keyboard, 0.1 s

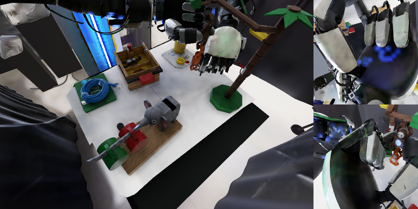R 114 196 315, 49 16 -85, -86 -2 -50, 19, tips 15 94 76, 16 48 80, 15 73 13, 34 72 4, 50 73 -9. L 168 362 381, -64 75 17, -20 5 -98, 19, tips 36 -97 66, 34 -50 68, 19 -73 9, 32 -72 -5, 47 -70 -19. Camera 402, 2 85 52, 100 -2 0

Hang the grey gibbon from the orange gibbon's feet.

R> r2 x19 L> x19
